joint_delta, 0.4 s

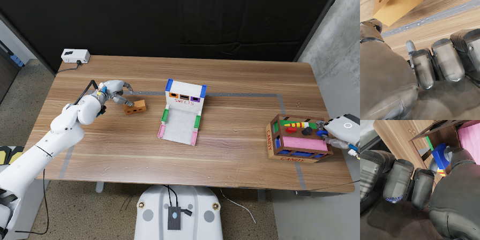R joints -95 -73 37 -80 -53 41 -7, 469 -561 155, 33 -28 -90, -93 -24 -26, 12, tips -59 -153 227, -57 -173 227, -28 -145 132, -7 -147 129, 13 -153 122. L joints 23 59 48 -96 11 16 -14, 652 227 110, 6 -25 -97, 97 23 0, 49, tips -71 139 220, -72 199 220, -33 152 123, -12 153 120, 8 159 113. Camera 157 1 848, 46 0 -89, 1 -100 0

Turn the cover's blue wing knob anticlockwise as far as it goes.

R531518492500484515510514t498505502i498495502 L500500500500500500500503t500501500i500499500
